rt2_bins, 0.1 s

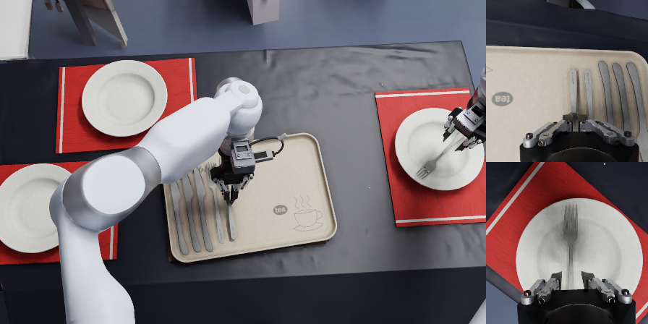R 527 -501 65, -1 2 -100, 80 60 0, 31. L 458 26 37, -34 12 -93, -4 99 14, 7. Camera 103 38 1225, 35 -4 -93, -12 -99 0

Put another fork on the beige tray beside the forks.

0 127 128 126 127 128 129 164 127 128 125 127 129 129 255
